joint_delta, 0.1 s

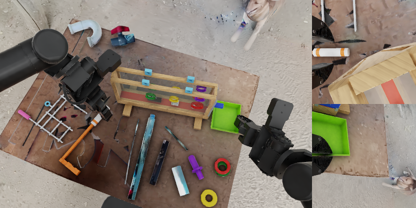R joints -30 -42 49 -94 -81 31 -30, 528 -145 30, 59 28 -76, 17 -96 -22, 3. L joints -48 55 -57 -88 119 75 53, 375 298 45, 1 -1 -100, -26 -96 1, 41. Camera 151 5 845, 37 15 -92, 37 -93 0

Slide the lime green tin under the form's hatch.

R498507501505505497501497 L496502494499500497497501
